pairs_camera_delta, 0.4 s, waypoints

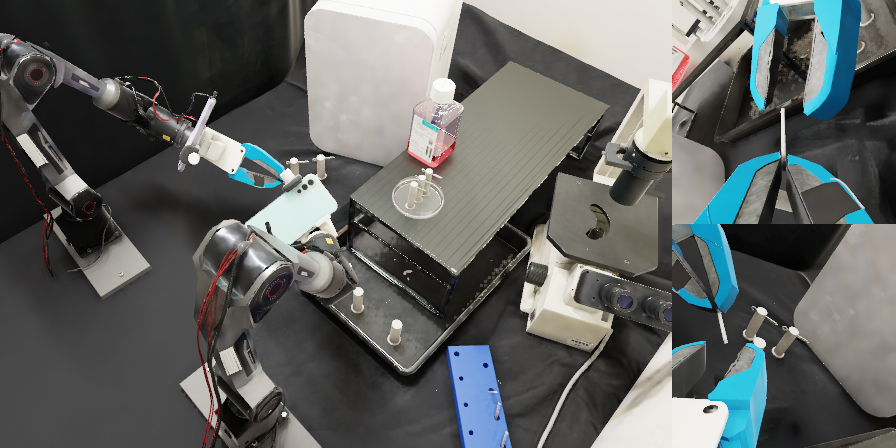R -67 -55 1052, -19 -51 84, 84 -53 -13, 33. L -115 -91 1073, 88 45 14, -46 87 18, 3. Camera 904, 0 -62 -79

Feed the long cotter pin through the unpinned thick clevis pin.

R: position x=+3 y=-2 z=+36 rotation rx=-2.3 ry=-4.8 rz=+19.1 grip=+1 | L: position x=-13 y=-4 z=+23 rotation rx=-16.2 ry=-11.7 rz=-7.2 grip=-3
